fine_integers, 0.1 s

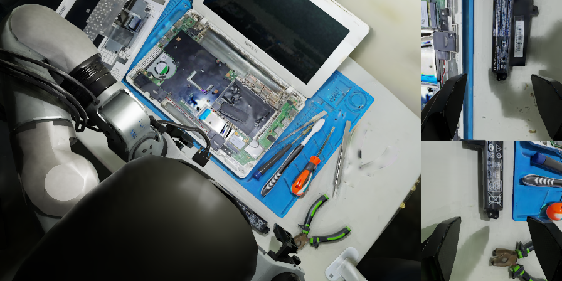R 125 -108 54, 32 43 -85, 93 2 36, 58. L 129 104 61, 15 -24 -96, -99 -5 -14, 60. Camera 106 5 728, 13 11 -98, 66 -75 0
12454,-10777,5375,-19839,-22048,-8543,5760,12854,10426,6062,21889,-21121,4201,5964

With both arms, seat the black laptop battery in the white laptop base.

12170,-10329,5161,-19635,-22252,-8473,5736,11516,10710,5619,21694,-21188,3675,5758
